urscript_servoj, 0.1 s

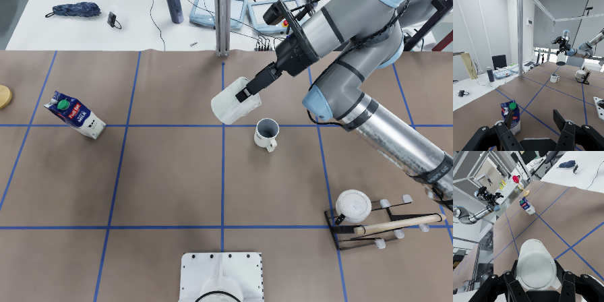R joints 55 -48 89 -43 154 41, 505 -64 356, -18 69 -71, 72 -40 -57, 78. L joints -77 -81 -89 -207 -135 -39, 451 565 332, 49 -74 -46, -82 -57 5, 88. Camera 192 -13 795, 35 -1 -94, -1 -100 1
servoj([0.9632, -0.8449, 1.5576, -0.7571, 2.6879, 0.7146]) # right
rq_move(29) # right
servoj([-1.3481, -1.4187, -1.5576, -3.6055, -2.3499, -0.6782]) # left
rq_move(0) # left

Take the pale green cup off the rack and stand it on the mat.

servoj([0.9592, -0.8130, 1.5256, -0.7198, 2.7039, 0.7444]) # right
rq_move(76) # right
